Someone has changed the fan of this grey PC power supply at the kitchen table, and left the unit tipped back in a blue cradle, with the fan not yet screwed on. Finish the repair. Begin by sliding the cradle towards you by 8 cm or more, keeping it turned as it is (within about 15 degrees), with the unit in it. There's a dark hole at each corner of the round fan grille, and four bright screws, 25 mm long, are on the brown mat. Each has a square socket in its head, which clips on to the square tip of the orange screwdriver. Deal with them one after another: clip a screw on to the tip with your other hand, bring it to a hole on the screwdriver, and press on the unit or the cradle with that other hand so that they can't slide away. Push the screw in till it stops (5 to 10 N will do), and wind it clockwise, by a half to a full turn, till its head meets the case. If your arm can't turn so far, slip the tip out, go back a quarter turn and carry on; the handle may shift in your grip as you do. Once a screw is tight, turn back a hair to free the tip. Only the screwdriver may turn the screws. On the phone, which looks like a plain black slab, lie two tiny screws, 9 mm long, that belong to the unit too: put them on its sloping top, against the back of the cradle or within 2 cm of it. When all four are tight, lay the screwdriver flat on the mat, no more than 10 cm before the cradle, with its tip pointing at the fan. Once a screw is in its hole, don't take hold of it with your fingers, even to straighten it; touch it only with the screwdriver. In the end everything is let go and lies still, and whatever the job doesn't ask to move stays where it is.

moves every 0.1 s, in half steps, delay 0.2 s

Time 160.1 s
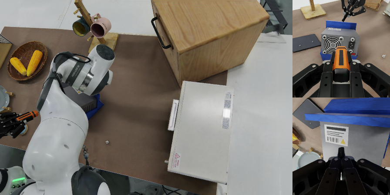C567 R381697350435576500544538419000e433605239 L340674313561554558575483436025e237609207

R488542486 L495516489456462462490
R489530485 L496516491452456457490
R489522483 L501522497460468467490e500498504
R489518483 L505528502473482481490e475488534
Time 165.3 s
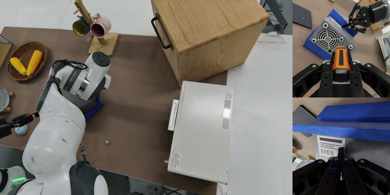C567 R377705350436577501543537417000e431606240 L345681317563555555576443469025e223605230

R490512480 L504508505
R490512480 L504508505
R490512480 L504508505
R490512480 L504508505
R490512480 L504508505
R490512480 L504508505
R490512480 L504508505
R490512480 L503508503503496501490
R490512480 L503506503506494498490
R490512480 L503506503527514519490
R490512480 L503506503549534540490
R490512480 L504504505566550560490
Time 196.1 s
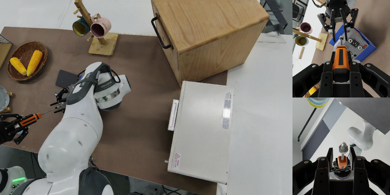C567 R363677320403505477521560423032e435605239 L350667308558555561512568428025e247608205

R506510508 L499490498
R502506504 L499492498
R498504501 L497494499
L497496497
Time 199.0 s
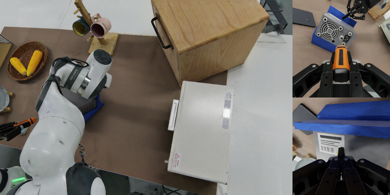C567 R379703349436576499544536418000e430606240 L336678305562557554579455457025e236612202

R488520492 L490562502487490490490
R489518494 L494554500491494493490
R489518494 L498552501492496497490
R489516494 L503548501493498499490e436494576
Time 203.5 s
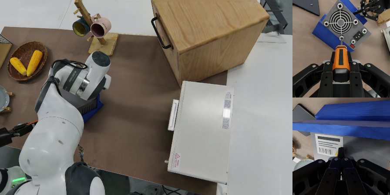C567 R378705349436577500544536418000e429606240 L337693310564556553576443469025e212610232

R487516490 L507508508
R487516490 L509510507
R487516490 L509510507e491502536
R487516490 L509510507e490502539
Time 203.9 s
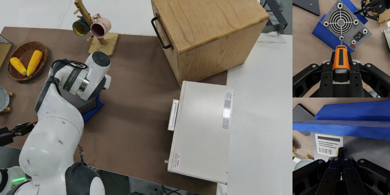C567 R378705349436577500544536418000e429606240 L338694310563557553576443469025e213610235

R487516490 L509510507
R487516488 L507508506
R487516488 L506508504
R487516488 L506508504
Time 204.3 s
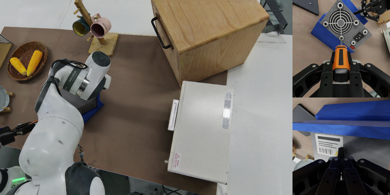C567 R378705349436577500544536418000e429606240 L339694311564556552575441471025e211610238

R487516488 L506508504502500506490
R487516488 L506508504502500506490
R487516488 L506508504502500506490
R487516488 L506508504502500506490
R487516488 L506508504502500506490
R487516488 L506508504502500506490
R487516488 L506508504502500506490
R487516488 L506508504502500506490
R487516488 L506508504502500506490
R487516488 L506508504502500506490
R487516488 L506508504510496503490
R487516488 L505508502515492500490
R487516488 L503508503536512520490
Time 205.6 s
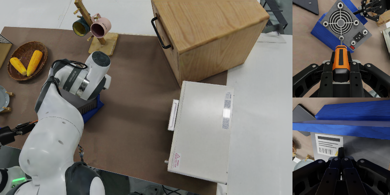C567 R378705349436577500544536418000e429606240 L339694311564556552575441471025e210611239

R486516486 L502506504555532540490e513492488
R486518486 L500502506570550560490e538480471
R486518486 L501500508578558569490
R486518486 L501498508580562573490
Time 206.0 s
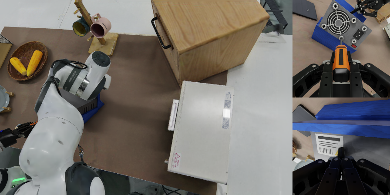C567 R378705349436577500544536418000e429606240 L339695310564553556577460451025e211611238

R486518486 L501498508581566575490
R486518486 L503496507579568576490
R486518486 L503496507578568578490
R486518486 L504496505578568578490
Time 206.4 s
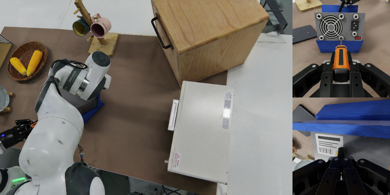C567 R378705349436577500544536418000e429606240 L339696311563551558562512422025e217608233

R488518486 L506496504578566578490
R486518486 L505498502582570583490
R486518486 L504500500585574586490
R488518486 L504500500588576589490e545490477
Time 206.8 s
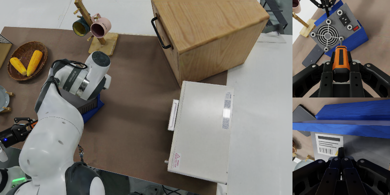C567 R378705349436577500544536418000e429606240 L339695311563551558521561424025e224606228

R488518486 L506502500589578591490e538492482
R486518486 L506502498593580594490
R486518486 L506504498595582595490
R488518486 L505504496593580594490
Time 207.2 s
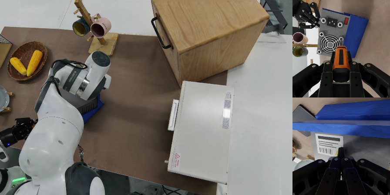C567 R378705349436577500544536418000e429606240 L339695312563551558466586462025e229605223

R486518486 L503506497593578594490
R486518486 L503508497593580596490
R486518486 L501508497593580596490
R486518486 L499508498593580596490
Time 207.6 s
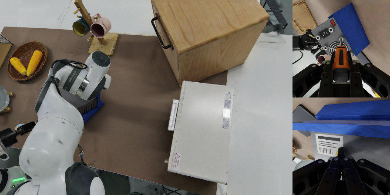C567 R378705349436577500544536418000e429606240 L340694312563551558428566521025e232605221

R488518486 L499510498595580595490
R488518486 L497510499596580597490
R488518486 L497510499596580597490
R488518486 L498510501596580597490
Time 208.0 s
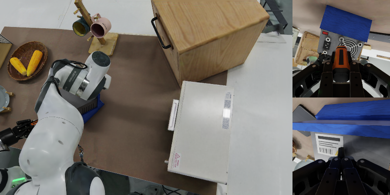C567 R378705349436577500544536418000e429606240 L340694312564551558429510569025e233604220

R488518486 L496510502596580597490
R486518486 L494510502570558571490
R486518486 L494510502542534545490e507498501
R488518486 L494508502521518526490
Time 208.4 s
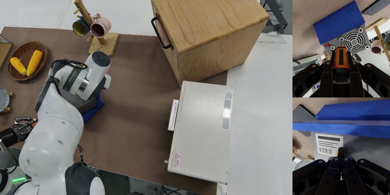C567 R378705349436577500544536418000e429606240 L340694311563552558466452581025e233604220

R486518486 L494508502511508515490
R488518486 L494508502506504510490
R488518486 L494508502503502507490
R488518486 L493508503502502506490
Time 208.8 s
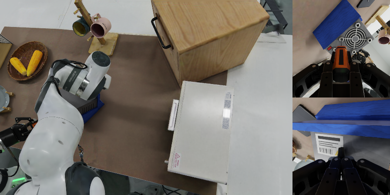C567 R378705349436577500544536418000e429606240 L340695311563552558476442578025e233604220

R488518486 L493508503
R486518486 L493508503e508498499
R486518486 L493508503e507498497
R488518486 L494508502
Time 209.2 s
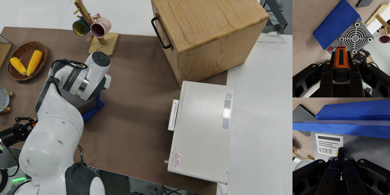C567 R378705349436577500544536418000e429606240 L340695311563552558477441578025e233604220

R488518486 L494508502
R488518486 L494508502
R488518486 L494508502527522530490
R486518486 L494508502555546555490
R488518486 L494508502576564575490
R488518486 L494508502586572584490
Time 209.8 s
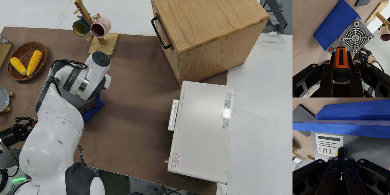C567 R378705349436577500544536418000e429606240 L340695311563552558491431572025e233604220

R488518486 L495506504591576586490
R486518486 L495506504595578589490
R488518486 L495506504595580589490
R488518486 L495504504595580589490
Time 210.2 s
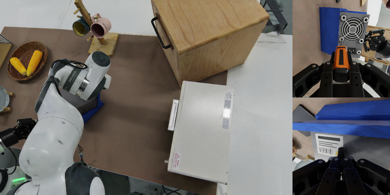C567 R378705349436577500544536418000e429606240 L340695311562553558545415529025e234604220

R486518486 L495504504569558562490
R488518486 L497504503545538540490
R488518486 L497504503524520521490
R488518486 L497504503513512512490
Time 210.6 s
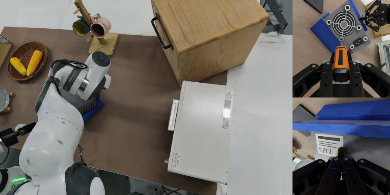C567 R378705349436577500544536418000e429606240 L340695311562553558573434482026e233604221

R488518486 L498504501509508507490
R488518486 L498504501507506506490
R488518486 L498504501506504504490
R488518486 L498504501506504504490
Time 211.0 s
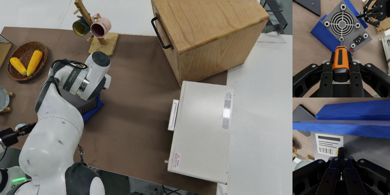C567 R378705349436577501544536418000e429606240 L340695312562553558574437478026e233604221

R488518486 L498504501506504504490
R488518486 L498504501505504502490
R488518486 L498504501505504502490
R488518486 L498504501505504502490
R488518486 L498504501505504502490
R488518487 L498504501489490489490
R492518490 L498504501475478476490
R495518493 L498502501475478476490
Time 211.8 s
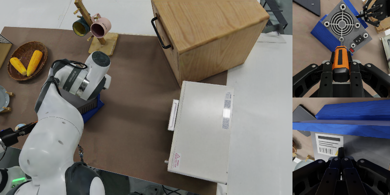C567 R378705349436577501544536418000e429606240 L340695312562553557574437478026e233604222

R498518496 L496502500482484482490e472502520
R498518496 L495500498488488486490e469506515
R498518496 L491498495491490489490
R498518496 L488498492491490489490
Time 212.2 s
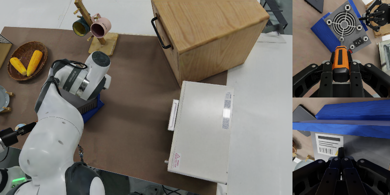C567 R378705349436577501544536418000e429606240 L340695312562554557570429490026e231604223

R498518496 L487496490493490488490
R498518496 L484494487491490489490
R498518496 L481492486490488487490
R498518496 L478490483490488487490
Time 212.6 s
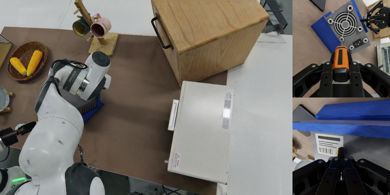C567 R378705349436577501544536418000e429606240 L340695312562554557568427495026e230604225

R498518496 L475488482490490487490
R498518496 L472486479497494493490e459526463
R498518496 L469482478503500497490
R498516496 L469480476506502500490
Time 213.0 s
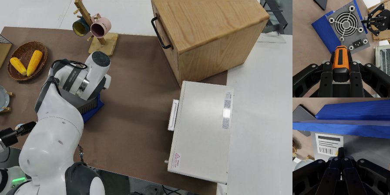C567 R378705349436577500544536418000e429606240 L340695311561554557566425500026e229604224

R498516496 L469480476506504500490
R510494504 L464476471
R520470511 L463472468
R534452493498496501540 L473472472497498493490
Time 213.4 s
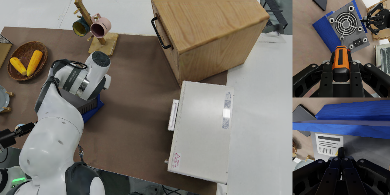C567 R378705349436577500544536418000e429606240 L337694310561554557568427497026e227606221

R548434476500498500540 L486474476495496489490
R558420461502498499540 L495478478492494486490
R562410440502500499540 L501486480486492482490
R563410422502500499540 L501492482480490478490
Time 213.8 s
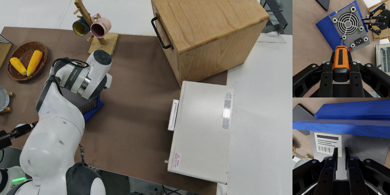C567 R381702348436577498545535418027e431605238 L335693308562555557567426499025e224608218

R562412410500502500540 L506494482477488475490
R551428425500502500534 L509492479480490478490e470510512
R551430423500502500520 L515494479479490476490
R552432422500502500508 L518496480477488475490
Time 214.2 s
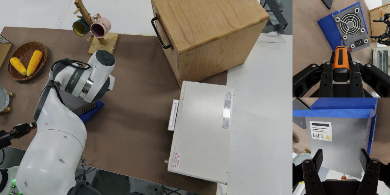C567 R387694339436577498546536419080e434601228 L334694308562555556562422508025e223608220

R558430416 L520500481474488474490
R549438430 L519498483480490478490
R550434427 L521500483480488478490
R551432423 L523500482479486476490
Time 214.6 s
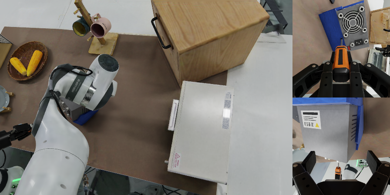C567 R392688330435576498546537419087e438598218 L335695307564556553556419519025e221608224

R556428414 L527502480476484473490
R549436430 L523498482482488477490
R550434427501506497500 L526502479477486475490
R551434423501506497500 L531504474473482472490
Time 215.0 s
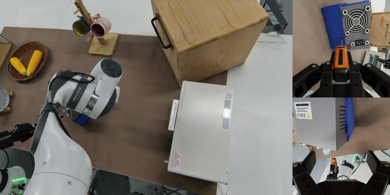C567 R397682321435576497546537419087e440597208 L337697306565556551548418530025e219607229

R544444434 L527502476477484475490
R536456451 L533506469473482472490
R526468468 L536510468468478470490
R520476481 L540512462463474468490e493498542
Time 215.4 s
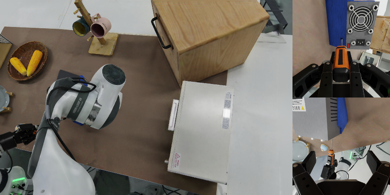C567 R401676313435576498546537419087e442597199 L340699304566556550539418542025e218607234

R518480486 L543516457461472468490e501496540
R520480490 L544516454461470468490
R516480491 L545516451464470470490
R512482493 L541514448464468470490
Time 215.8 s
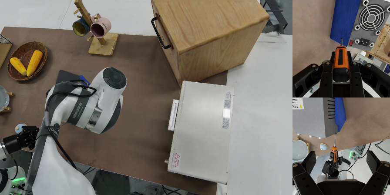C567 R402676312436577499545537419087e443597195 L345702300567557548522423560025e219606240

R507488495 L537514448464466470490
R502496499 L533510450464464471490e511496511
L530506451466464471490e512496502
R499506503 L525498455469462472490
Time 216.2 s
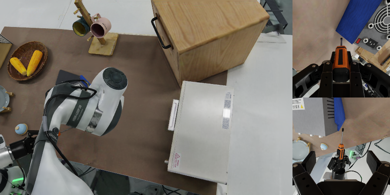C567 R404673311436577500544537418087e443598193 L350706294566558549503433574025e222604244

R499506503 L521494457472460473490
R499504503 L516486465472458475490
R500502504 L509480470474458474490
R500502504 L501474482475456476490
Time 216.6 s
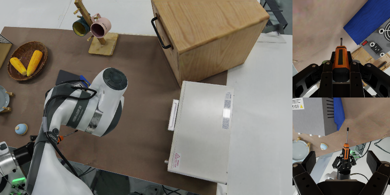C567 R404673310436577499544536418087e443598193 L353707289562559552482446582025e225603244

R500502504 L496468491475456476490
R500502504 L490462502475456476490e462516477
R500502504 L487454510475456476490e456520477
R500500504 L483450522476456478490
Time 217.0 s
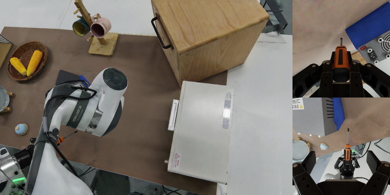C567 R404673310436577499544536418087e443598193 L353707289554562556461460583025e225603243

R500500504 L478448535476456479490
R500498504 L473450546476458484490
R500498504 L470454553473460487490
R500498504 L465460562472460490490
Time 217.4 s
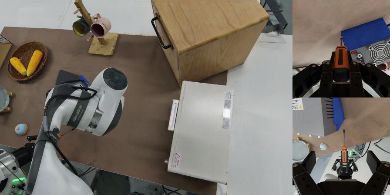C567 R404674310436577499544536418087e443598193 L351703293546567558440475576025e223604242

R500498504 L461466568471462492490
R499498503 L458476571467464494490
L458482571468466496490
L469486550477476497490
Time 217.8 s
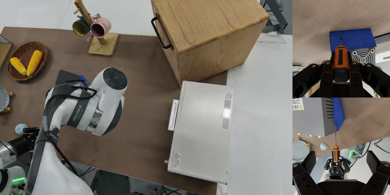C567 R404673311436577499544536418087e443598193 L347700303536575555425489565025e220605243

L472490542480480498490
L477496533480484499490
L481496527482486499490
L492504518489492500490
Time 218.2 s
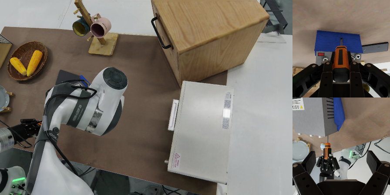C567 R404673311436577499544536418087e443598194 L342700312531581550417497556025e219606245

L500510506496496500490
L508516499
L511510495e507498517
L514506497e505498517
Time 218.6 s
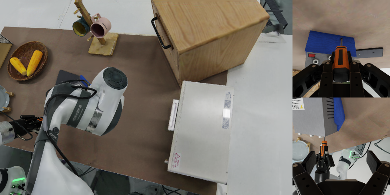C567 R404673311436577499545536418087e443598194 L339703315527584548415498553025e220605246

L516502498500500494490
L518502497499500492490
L518504497499500492490
L518504497499500492490
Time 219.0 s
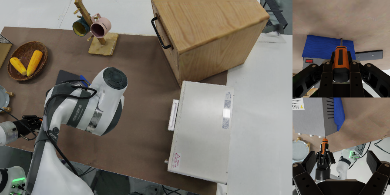C567 R404673311436577499545536418087e443598194 L339706316526584547415497553025e223604247

L519500494499498492490
L518494492501498491490
L518488492501498491490
L517486493501500491490
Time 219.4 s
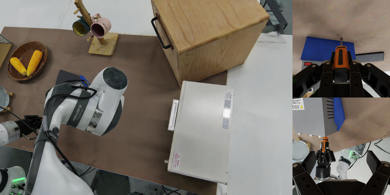C567 R404673311436577499545536418087e443598194 L339708317526584547415497553025e225603248

L516486491501500491490
L514486492501500491490
L511488491500500494490
L508490493
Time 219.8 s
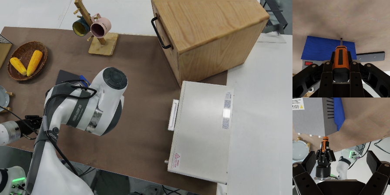C567 R404673311436577499545536418087e443598194 L340707317528584547415498553025e225603248

L502492495
L499494498
L497496499
L496498500
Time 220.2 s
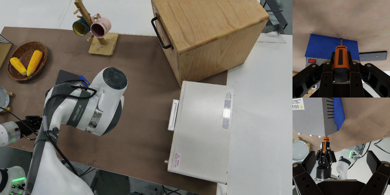C567 R404673311436577499545536418087e443598194 L342706316529583547415500553025e225603249

L495502498
L495504498
L495504498
L495504498
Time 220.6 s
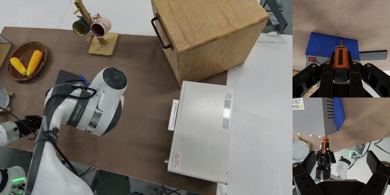C567 R404673311436577499545536418087e443598194 L342706316530583547415501553025e224604249

L496504500
L497502499
hold
hold
hold
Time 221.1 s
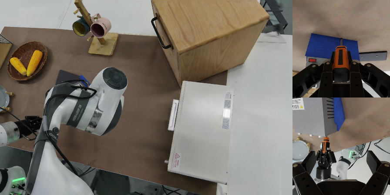C567 R404673311436577499545536418087e443598194 L341706316530583547415501553025e224604249

L498504501
L498510501
L498514501
L498518501
L501522502
L502524504
L497530493
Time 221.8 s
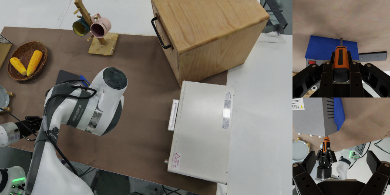C567 R404673311436577499545536418087e443598194 L341708315529583547416499554025e224604249

L492534482
L489542472
L484548466
L479562459
